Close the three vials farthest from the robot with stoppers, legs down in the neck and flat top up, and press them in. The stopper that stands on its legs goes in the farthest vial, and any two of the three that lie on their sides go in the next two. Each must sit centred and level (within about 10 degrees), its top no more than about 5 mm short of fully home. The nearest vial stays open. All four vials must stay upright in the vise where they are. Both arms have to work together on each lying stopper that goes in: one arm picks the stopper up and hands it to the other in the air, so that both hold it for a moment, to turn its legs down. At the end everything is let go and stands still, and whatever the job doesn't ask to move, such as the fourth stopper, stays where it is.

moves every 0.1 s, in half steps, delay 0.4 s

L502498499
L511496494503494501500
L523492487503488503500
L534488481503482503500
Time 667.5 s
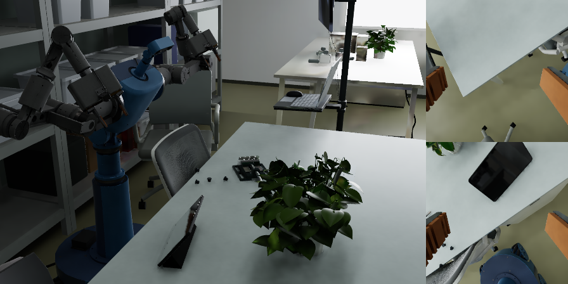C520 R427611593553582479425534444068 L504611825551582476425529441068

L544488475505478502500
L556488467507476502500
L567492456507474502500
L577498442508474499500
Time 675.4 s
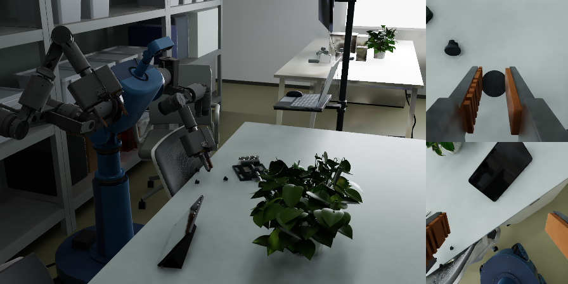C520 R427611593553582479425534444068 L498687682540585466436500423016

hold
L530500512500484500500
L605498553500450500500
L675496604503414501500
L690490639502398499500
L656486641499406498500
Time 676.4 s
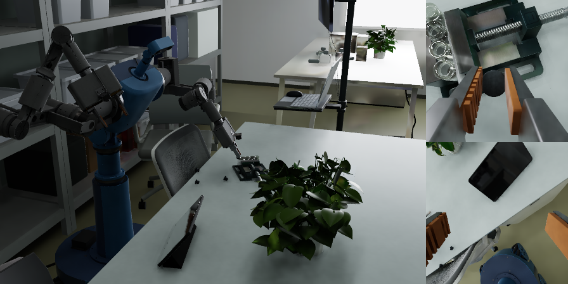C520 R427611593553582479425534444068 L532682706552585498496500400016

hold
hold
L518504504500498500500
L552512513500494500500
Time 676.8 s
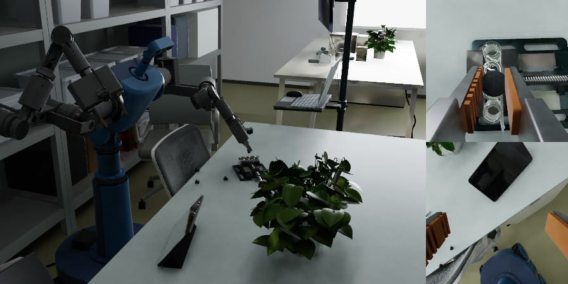C520 R427611593553582479425534444068 L541681715552585508515500401016

L559512515500494500500
L529506509
L505502502
hold
hold
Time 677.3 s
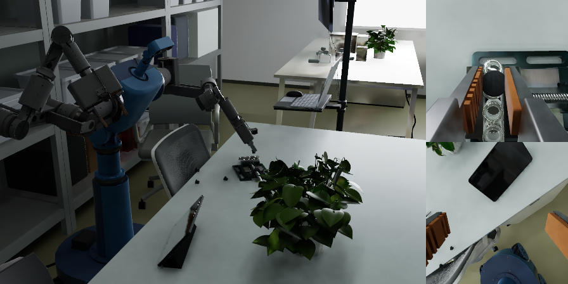C520 R427611593553582479425534444068 L547683717552585509517500402016

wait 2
L502500499
L503502501
L503504501
L502504499
L499504498
L500506500
L501506502
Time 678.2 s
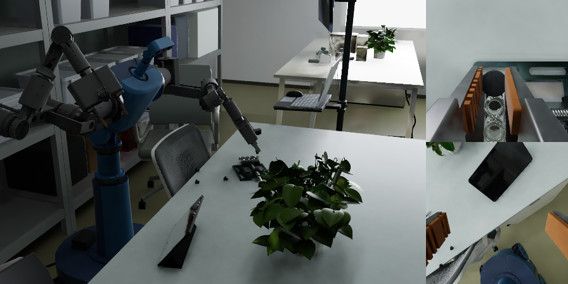C520 R427611593553582479425534444068 L550683717552585510518500402016

L500504500
L500504500
L500506500
L500506500
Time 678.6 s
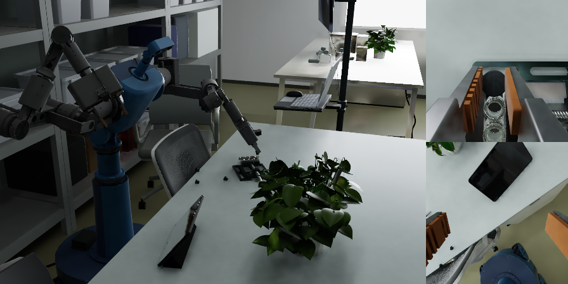C520 R427611593553582479425534444068 L550684718552585510518500402016

L500504500
L502504499
L502504499
L500504500
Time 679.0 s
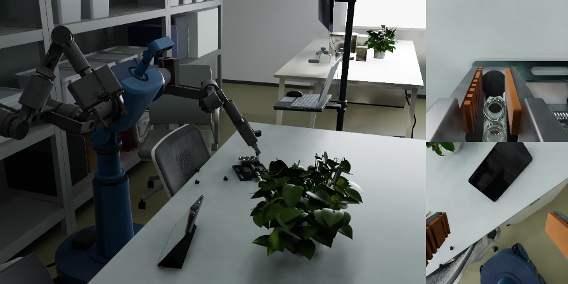C520 R427611593553582479425534444068 L550685718552585510518500402016

L500504500
L500504500
L500506500
L502506499
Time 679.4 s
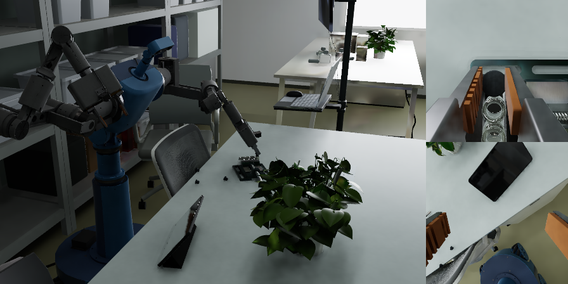C520 R427611593553582479425534444068 L550686717551585510518500402016

L502504499
L500504500
hold
hold
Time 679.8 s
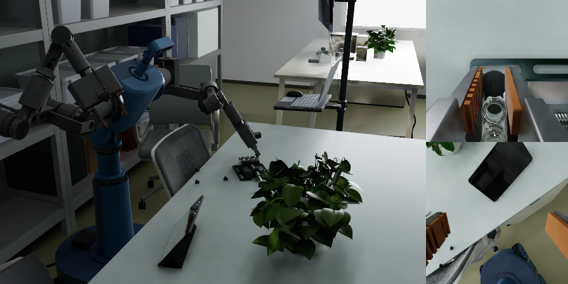C520 R427611593553582479425534444068 L549687717551585510518500402016

hold
hold
L501500502500500500514
L500500500499500498509
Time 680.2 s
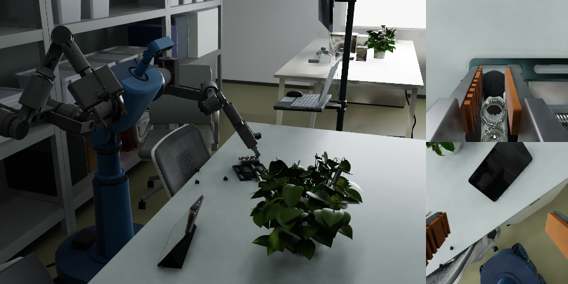C520 R427611593553582479425534444068 L550688717552585510518500402016

hold
hold
hold
hold
hold
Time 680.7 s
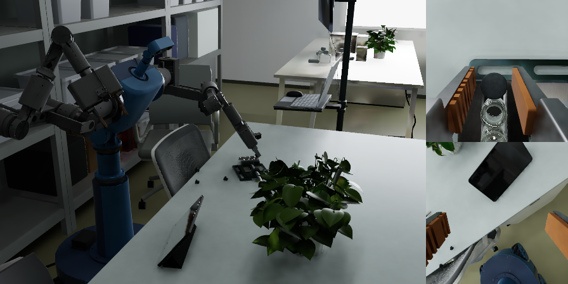C520 R427611593553582479425534444068 L550688717552585509518500402025

L500490500
L501478502
L500484500500500500481
L502496499500500500481
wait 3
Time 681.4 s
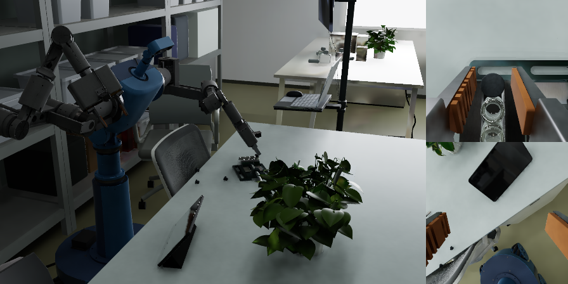C520 R427611593553582479425534444068 L550686717552585509518499402009

hold
hold
L498502501
L498506501
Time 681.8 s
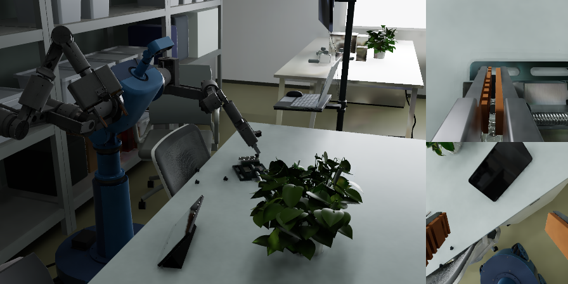C520 R427611593553582479425534444068 L550686717552585509518499402003

L500506500
L500506500
L500506500
L500506500
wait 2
L498492501500500500524
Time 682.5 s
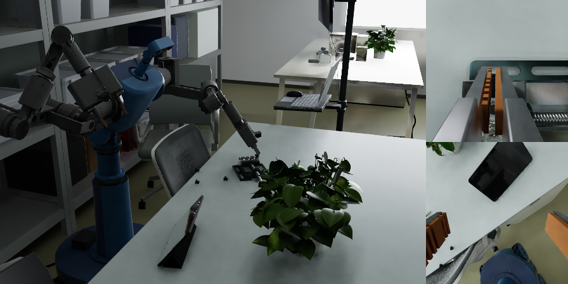C520 R427611593553582479425534444068 L550686717552585509518500402003

L497484499500500500524
L493478498500500500506
L487472498
L480476497
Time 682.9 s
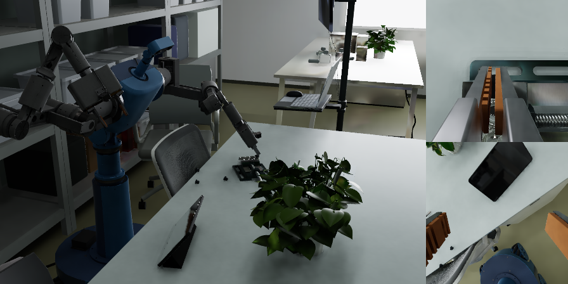C520 R427611593553582479425534444068 L550687718552585509518500402012

L477480496
L487490498
L497498499
hold
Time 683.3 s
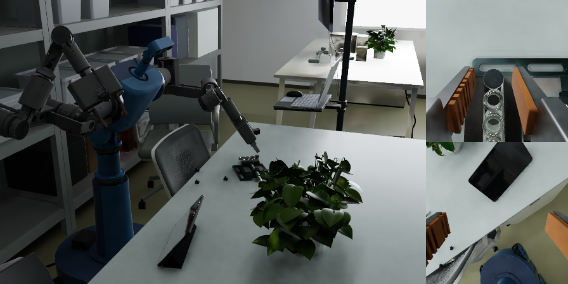C520 R427611593553582479425534444068 L548682717552585509518499402027

hold
R504500501
R518500502498498505500
R534500505493494511500
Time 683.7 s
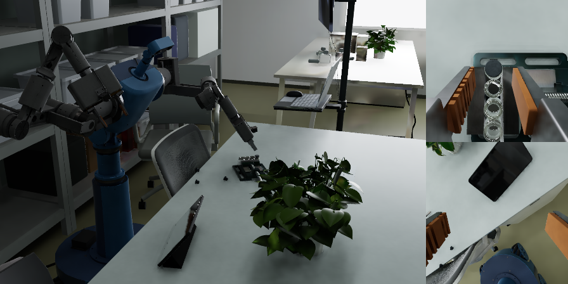C520 R427611593553582479425534444068 L545680716552585509518499402027

R552502509490490514500
R573510514489486517500
R590522520487480522500
R603536530487476524500
R615556545488472526500
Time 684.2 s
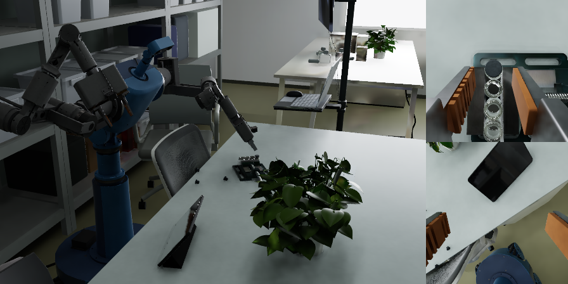C520 R433611593549584478425528441068 L545680716552585509518499402027

R623578562489466528500
R624602578489462528500
R614622595493458526500
R602642616497454527500
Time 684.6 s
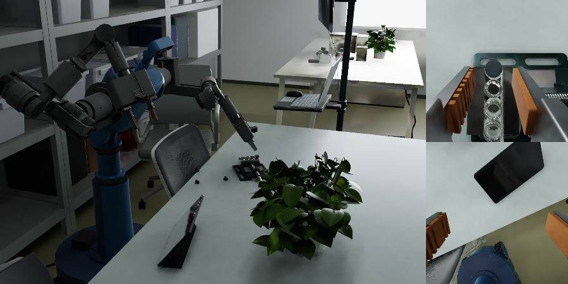C520 R453616599539589478432511427068 L545680716552585509518499402027

R584656631501454525500
R561660644505454524500
R535654649510456522500
R514646655513458519500
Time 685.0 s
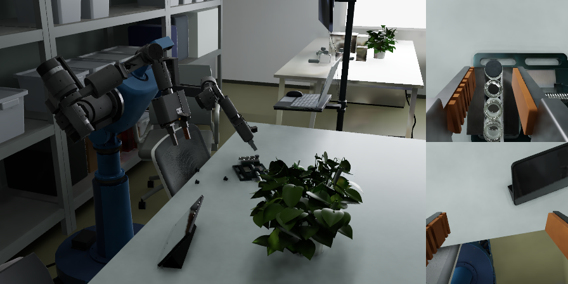C520 R481643620525595482460494409068 L545680716552585509518499402027

R494626647514462514500
R484608636513468512500
R478584615512474510500
R478558585510480509500
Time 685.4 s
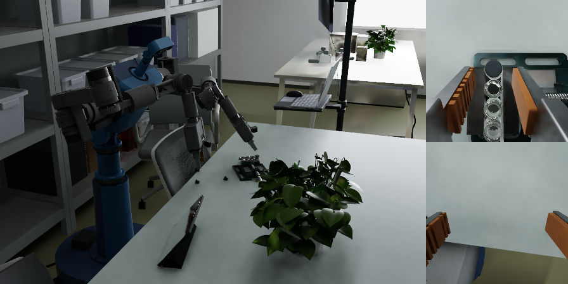C520 R490672647515599493489495401068 L545680716552585509518499402027

R487532552506490504500
R494512519
R499502503
hold
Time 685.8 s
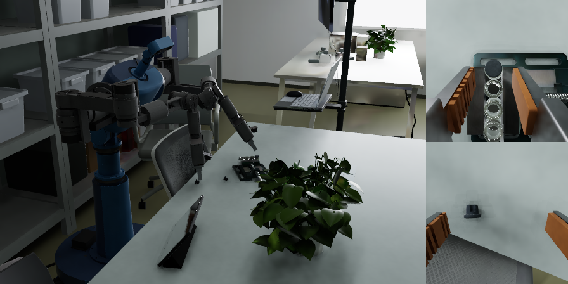C520 R487692673507600505511504401068 L545680716552585509518499402027

hold
hold
R501506502500500500460
R503512503500502500460
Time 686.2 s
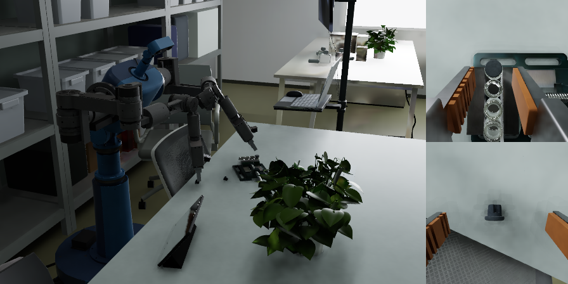C520 R486695677506600507514506401068 L545680716552585509518499402027

R503512503501504502479
R503510503501502502490
R503510503
R503510503
R501508502500502500500
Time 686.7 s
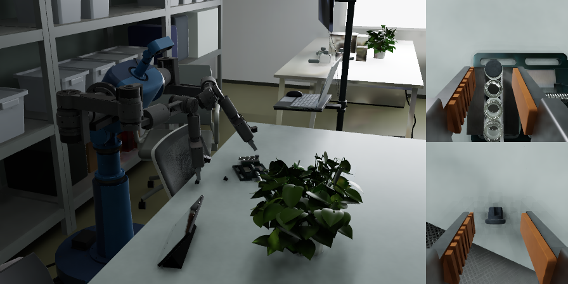C520 R486696677506600507513506401029 L545680716552585509518499402027

R501506502
R501506502
R500506500
R500506500
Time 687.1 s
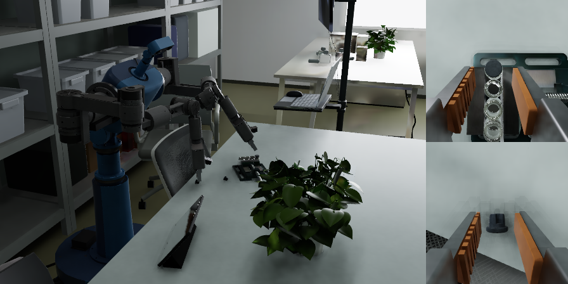C520 R487698678505600507512507401023 L545680716552585509518499402027

R500506500
R500506500
hold
R501502502
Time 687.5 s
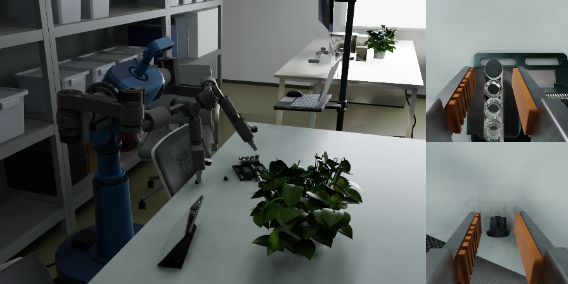C520 R487700678505600507512507401023 L545680716552585509518499402027

R503504501
R500506500
R500504500
R500504500
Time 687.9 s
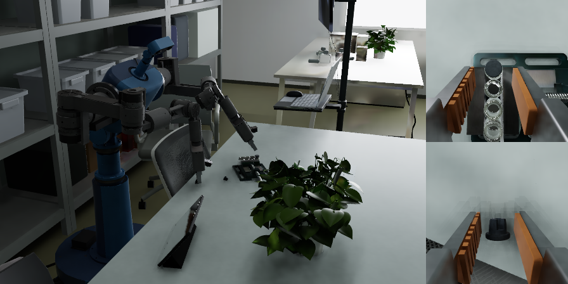C520 R487701678505600507512507401023 L545680716552585509518499402027

R500504500
R500506500
R500504500
hold
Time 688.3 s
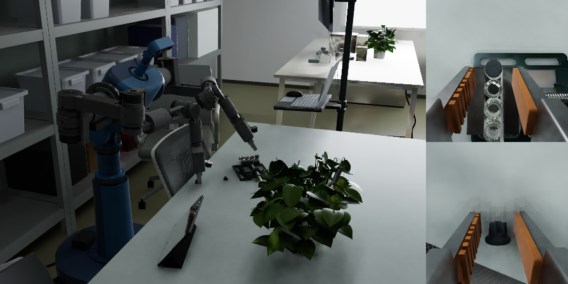C520 R487702678505600507511507401023 L545680716552585509518499402027

hold
hold
hold
R502502499498500501492
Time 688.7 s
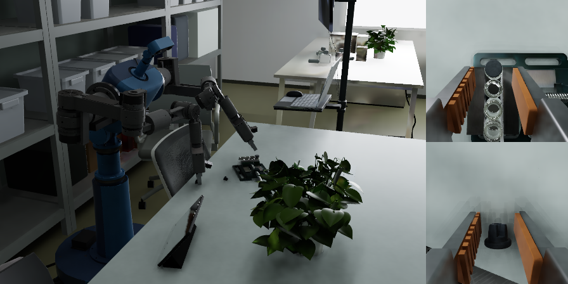C520 R487702678505600507511507401023 L545680716552585509518499402027

R503502501498500501492
R501500502500500500490
R500500500500500500492
hold
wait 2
